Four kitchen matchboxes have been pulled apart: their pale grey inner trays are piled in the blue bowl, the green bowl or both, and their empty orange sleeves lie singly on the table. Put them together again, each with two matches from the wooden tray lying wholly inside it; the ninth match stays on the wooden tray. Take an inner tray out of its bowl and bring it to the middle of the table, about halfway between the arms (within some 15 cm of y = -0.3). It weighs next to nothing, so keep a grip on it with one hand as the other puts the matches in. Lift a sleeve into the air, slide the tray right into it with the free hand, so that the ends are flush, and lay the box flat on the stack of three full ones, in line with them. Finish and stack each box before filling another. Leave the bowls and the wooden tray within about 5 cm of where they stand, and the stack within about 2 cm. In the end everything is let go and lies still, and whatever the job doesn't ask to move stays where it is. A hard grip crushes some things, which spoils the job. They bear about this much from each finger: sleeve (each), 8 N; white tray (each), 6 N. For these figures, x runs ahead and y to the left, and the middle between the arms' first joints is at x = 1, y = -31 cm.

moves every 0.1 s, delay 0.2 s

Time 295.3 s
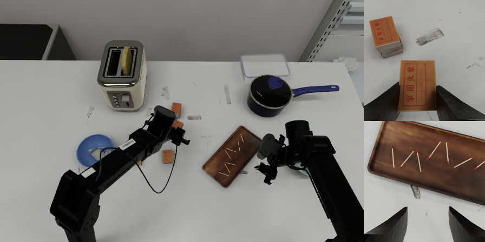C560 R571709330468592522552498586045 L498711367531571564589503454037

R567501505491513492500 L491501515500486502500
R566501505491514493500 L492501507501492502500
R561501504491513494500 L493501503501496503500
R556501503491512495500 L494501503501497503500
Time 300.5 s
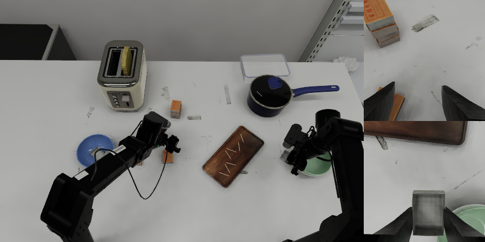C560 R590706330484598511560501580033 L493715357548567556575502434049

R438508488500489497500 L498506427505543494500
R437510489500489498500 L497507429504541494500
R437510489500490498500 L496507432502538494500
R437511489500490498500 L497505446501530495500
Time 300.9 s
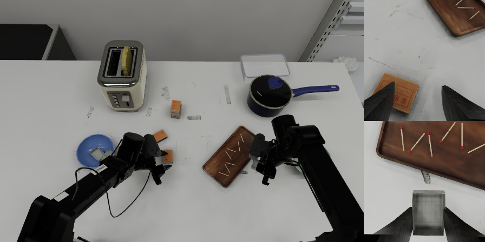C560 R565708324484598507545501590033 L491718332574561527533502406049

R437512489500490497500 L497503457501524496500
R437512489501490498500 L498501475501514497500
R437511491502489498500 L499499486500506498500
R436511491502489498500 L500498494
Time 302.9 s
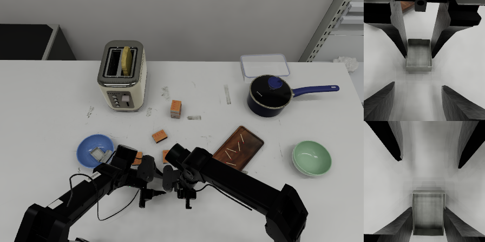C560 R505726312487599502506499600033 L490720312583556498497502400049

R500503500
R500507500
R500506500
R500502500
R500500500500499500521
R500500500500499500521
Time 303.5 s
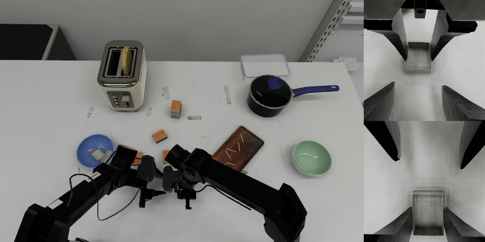C560 R505728312487599502506499600033 L490720312583556498497502400049

R500500500500499500514
hold
hold
hold
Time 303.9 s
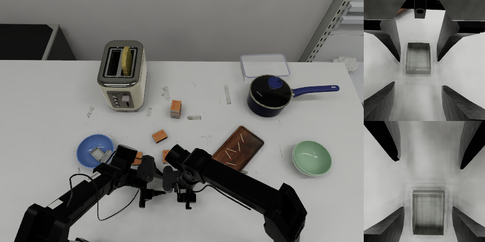C560 R505728312487599502506499600054 L490720312583556498497502400049

hold
R509489501500502501500
R518479503500504502500
R539478508500509505500
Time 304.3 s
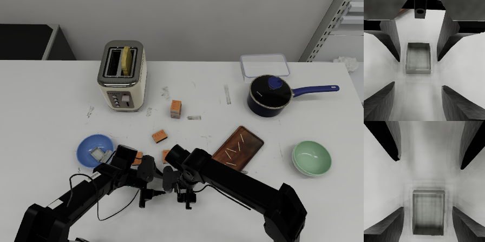C560 R505728312487599502506499600054 L490720312583556498497502400049

R554483512500512508500
R563491515501514509460
R561493517503514510460
R555494516503512510470
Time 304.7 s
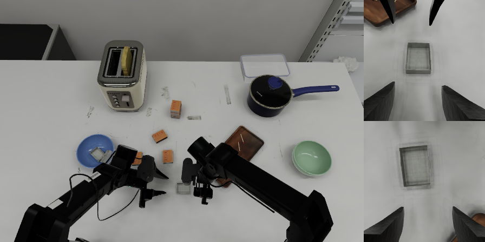C560 R521722316482598504518500598048 L490720312583556498497502400049

R549494515503511509489
R537496510503508508500
R527496507502505506500
R512497504502502504500
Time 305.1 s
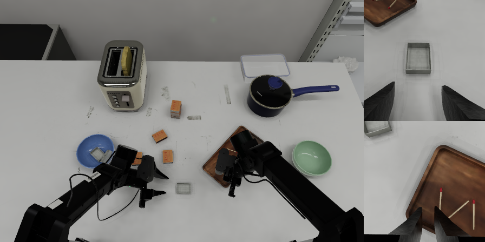C560 R542720321473596511536500593012 L490720312583556498497502400049

R503497501
R498498499
R498497500
R498498500
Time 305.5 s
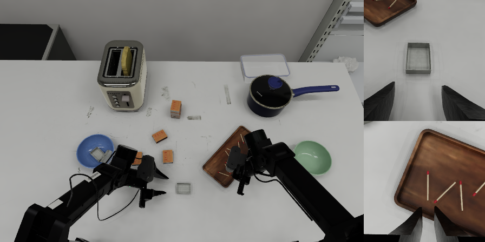C560 R548720323471595513539499592012 L490720312583556498497502400049

R498498499
R499498500
hold
hold
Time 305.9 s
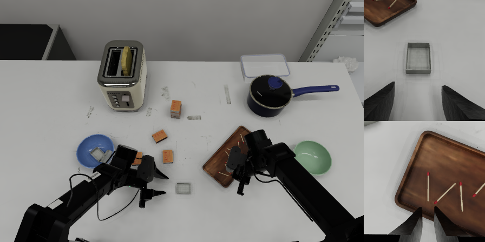C560 R547720323470594513539499592012 L490720312583556498497502400049

hold
R495504502 L509503500
R489509504 L517506500
R485515506 L525510501
R484518507 L528513503
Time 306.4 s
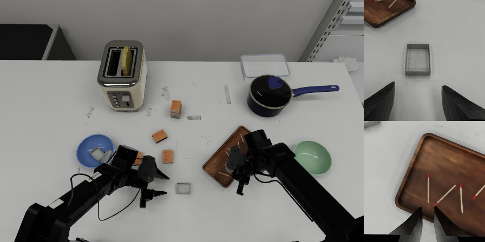C560 R546720323469594514538499592012 L491720312583555497495502400049

R489517506 L522514503
R494515505 L515512504
R501512502 L508507504501498501496
R505510500 L504503504
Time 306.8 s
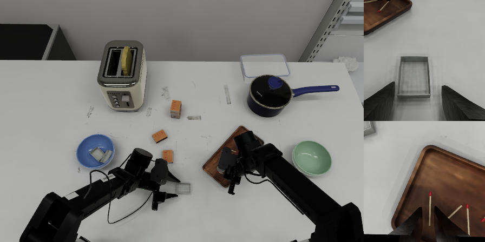C560 R541726325468594513538500593012 L500725311583556497495501400049

R505506500 L501501504
R505505500 L500501504
R505505500499500497488 L501501504501499500485
R505505500499500497488 L501500503501499500485
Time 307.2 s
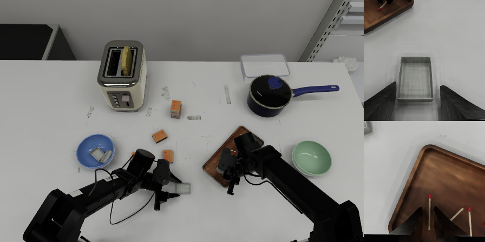C560 R540727325467593514538500592012 L501726311583556497496501400046

R505505499 L501499502501499500491
R505505500499501497500
R505505500
R504505500
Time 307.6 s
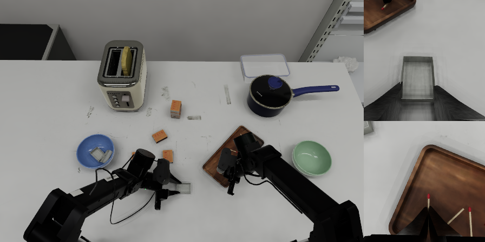C560 R540727325467593514538500593001 L501726312583556498497502400033

R504504500
R504503500
R499492498500500498500
R493481496
R470479488501498502500
R451481482502496506500
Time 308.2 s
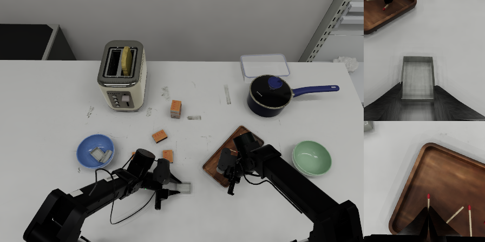C560 R540726325469594513538500593001 L501726312583556499497503400033

R440489479501496507500
R437491481502497508500
R440493483502497507500
R446495485502498506500
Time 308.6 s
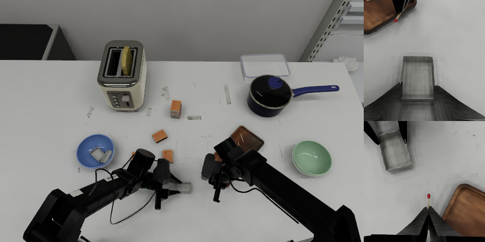C560 R524722317465593512532500595001 L501726312583556499497503400033

R462501491502499505500
R475506495501500504500
R488504500501501503500
R493501500
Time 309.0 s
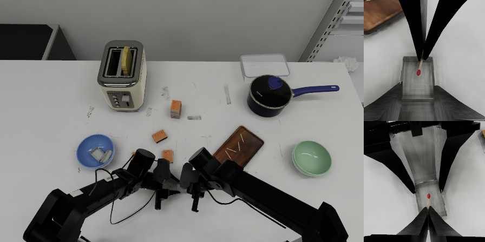C560 R507722312459590512528499596001 L501726312583556499497503400033

R496498501
R497498501
R497498500
R497498500
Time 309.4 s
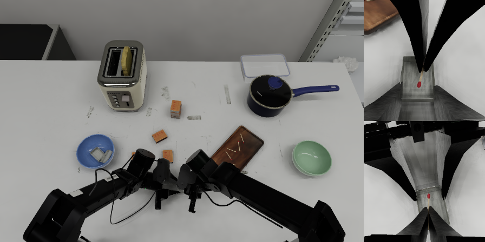C560 R505723312458590513528499596001 L501726312583556499497503400033

R498498500
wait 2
R500504501
R500508502
R501510501
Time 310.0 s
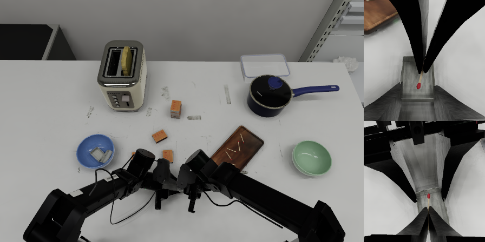C560 R504723312458590513528499596001 L501726312583556499497503400033

R501510501
R500507500
R500505500
R500503500
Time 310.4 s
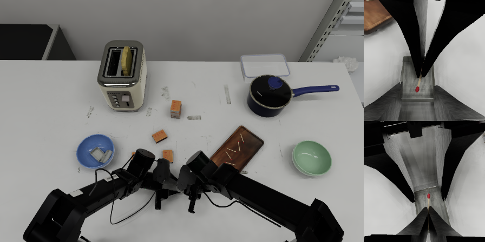C560 R505726312458590514529499596001 L501726312583556499497503400033

hold
R500501500499499500514
R500501500499499500511
R500501500499500500508
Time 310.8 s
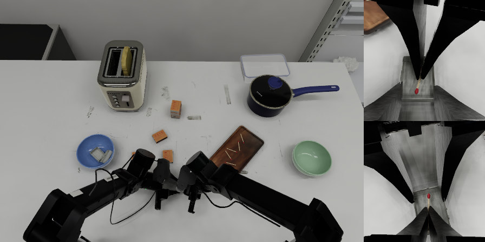C560 R505727312457589514529499596002 L501726312583556499497503400033

hold
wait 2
R509490501500505499500
R519480503500510498500
R540480510499523497500
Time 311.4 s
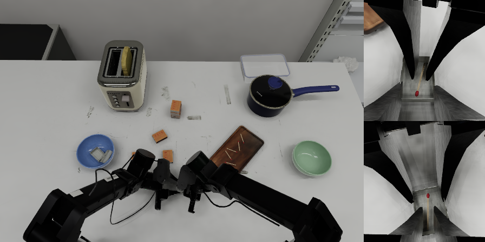C560 R505727312458590513529500596011 L501726312583556499497503400033

R555486517499533495500
R566495519497540494500
R568498519496541494500
R564499518496538495500
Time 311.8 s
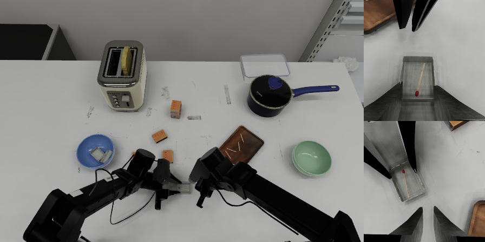C560 R519721316466591523555500583011 L501726312583556499497503400033

R558499516497535496500
R545499511498527497500
R535499508499521498500
R519500504499512498500
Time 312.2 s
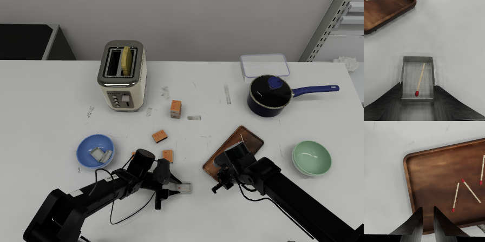C560 R541720323483594530586500551011 L501726312583556499497503400033

R509500502500506498500
R503500500
R503499501
R503499501
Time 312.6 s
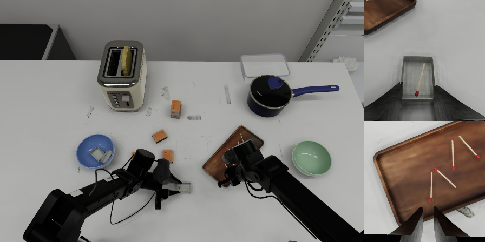C560 R547720324488595530592500539011 L501726312583556499497503400033

R503499501
R502499501
hold
hold
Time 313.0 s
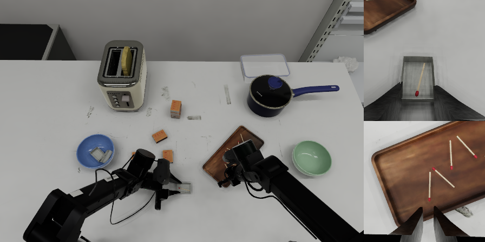C560 R548720324489595531592499538011 L501726312583556499497503400033

hold
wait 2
R498505505
R495509511
R493514516
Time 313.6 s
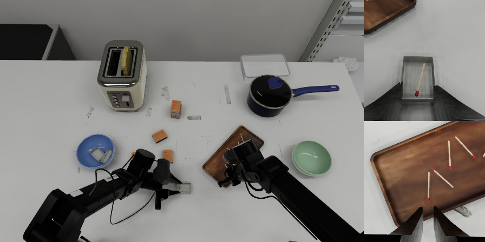C560 R548720324489594531592498538011 L501726312583556499497503400033

R493515518
R494513515
R496511510
R499509504
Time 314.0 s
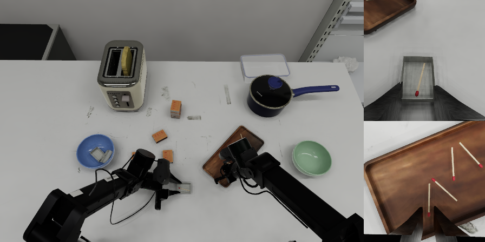C560 R546725328490595530593498538011 L501726312583556499497503400033

R502509499
R502506498
R502505498
R502505498498500500489
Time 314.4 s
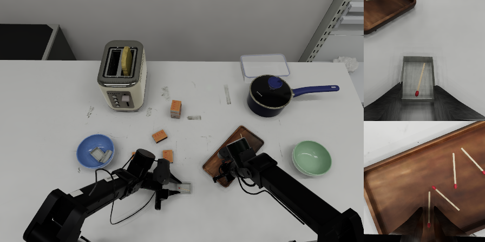C560 R545727330489594532593498538011 L501726312583556499497503400033

R502505498498500500489
R503505498
R503505498
R503505498
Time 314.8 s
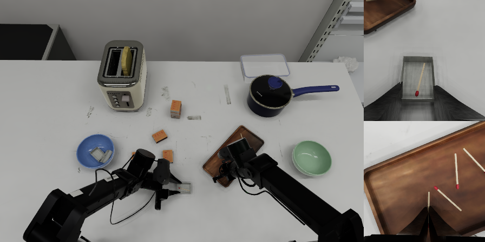C560 R545727330487594532593500538000 L501726312583556499497503400033

R503505498
R503504498
R503503498
R496492496499495498500
R490481493500490499500
R466479486502476501500
R444481482504466504500
R432488477504459506500
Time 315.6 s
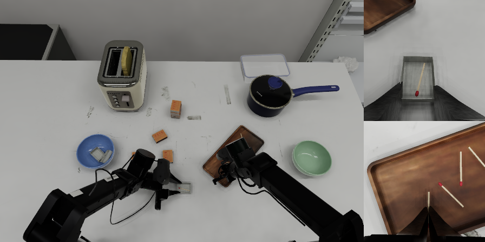C560 R543725328487594531589497545000 L501726312583556499497503400033

R430492477504458506500
R435494479504460507500
R438494481503463507500
R455500486502473506500
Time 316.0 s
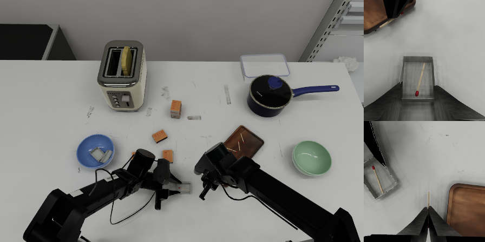C560 R520722320470592523558499581001 L501726312583556499497503400033

R469505490501482505500
R484503496501491504500
R490498498501495503500
R493496499500498503500
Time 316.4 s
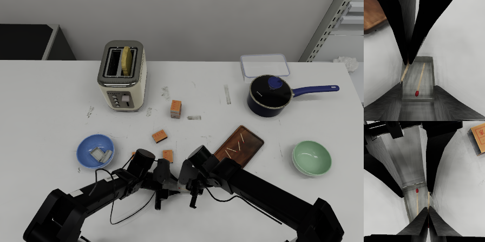C560 R507724315460591514532499595001 L501726312583556499497503400033

R495496498500498502500
R495496499
R495497499
R496497499
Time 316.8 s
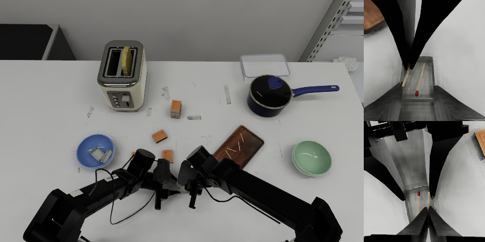C560 R506724315460590514530499596001 L501726312583556499497503400033

R497498500
R498498500
R499499500
R499500500
